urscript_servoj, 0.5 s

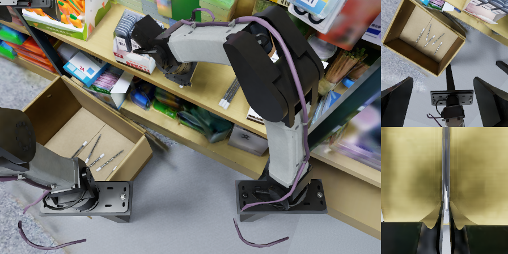R joints 44 114 74 -38 33 69, 326 -4 469, 50 -27 -82, -48 -88 -1, 7. L joints 11 86 109 -86 6 10, 278 271 755, 46 -2 -89, -1 -100 2, 87. Camera -116 -5 1154, 39 -2 -92, -1 -100 1
servoj([0.7685, 1.9914, 1.2928, -0.6599, 0.5708, 1.2071]) # right
rq_move(234) # right
servoj([0.1965, 1.5005, 1.9054, -1.5095, 0.1114, 0.1721]) # left
rq_move(0) # left

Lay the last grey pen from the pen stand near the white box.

servoj([0.7661, 2.0030, 1.2869, -0.6551, 0.5634, 1.2066]) # right
rq_move(197) # right
servoj([0.2095, 1.4749, 1.8456, -1.4596, 0.1278, 0.1900]) # left
